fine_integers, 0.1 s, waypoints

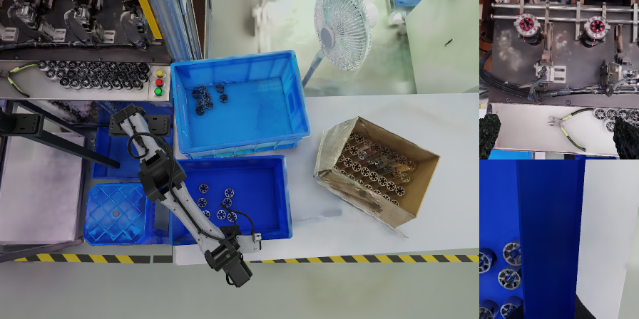R -391 -561 -34, 9 -20 -97, -99 -6 -8, 13. L 276 272 320, 48 1 -88, 1 -100 -1, 94. Camera -298 -542 851, 20 -4 -98, -1 -100 4
-39138,-56075,-3416,22069,-20921,3209,1294,27610,27249,31977,-30299,-64,-7779,9400

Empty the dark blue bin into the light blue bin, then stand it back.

-39623,-56268,662,21779,-20998,3187,61,27606,27247,31980,-30300,-66,-7780,9400
